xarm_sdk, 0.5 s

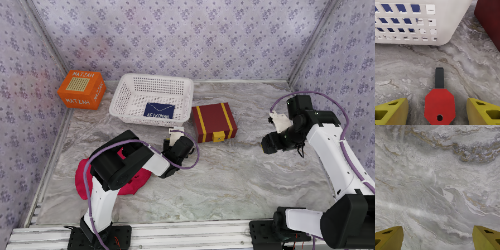R 252 -308 167, 25 5 -97, 20 -98 0, 60. L 373 44 12, 84 -6 -54, -7 -100 0, 50. Camera -122 35 848, 57 -4 -82, -4 -100 2
right.set_servo_cartesian([251.8, -307.6, 167.0, 180.0, -14.6, 11.7])
right.set_gripper_position(547)
left.set_servo_cartesian([373.4, 44.4, 12.0, -180.0, -57.1, -4.3])
left.set_gripper_position(460)

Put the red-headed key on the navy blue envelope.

right.set_servo_cartesian([251.7, -307.5, 166.9, 180.0, -14.6, 11.8])
right.set_gripper_position(545)
left.set_servo_cartesian([372.7, 43.1, 11.1, -180.0, -57.0, -4.1])
left.set_gripper_position(155)
